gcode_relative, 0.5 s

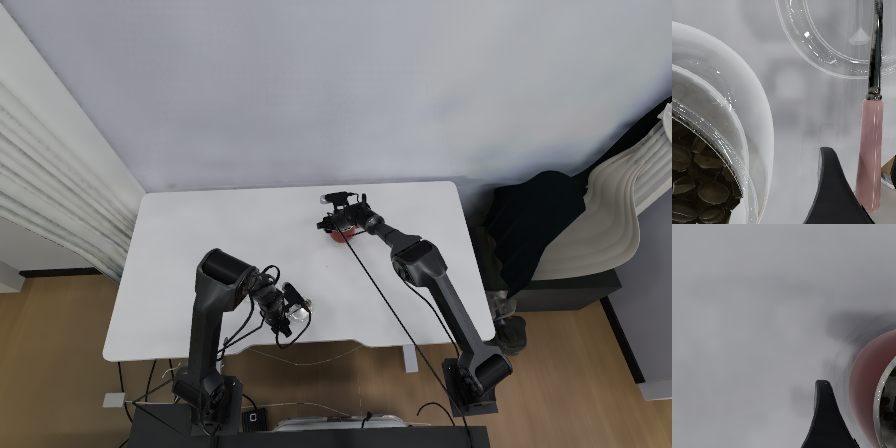R 519 4 83, 34 33 -88, 29 -93 -24, 37. L 207 184 43, -5 2 -100, -79 -61 3, 33. Camera -108 31 1160, 50 -3 -86, -6 -100 1

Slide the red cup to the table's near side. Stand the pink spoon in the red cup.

T1 G91 G1 X-0.4 Y-0.3 Z-0.4 A0.2 B0.2 C-0.4 S0.0
T2 G91 G1 X0.2 Y0.3 Z-0.1 A0.3 B-0.2 C0.1 S0.0
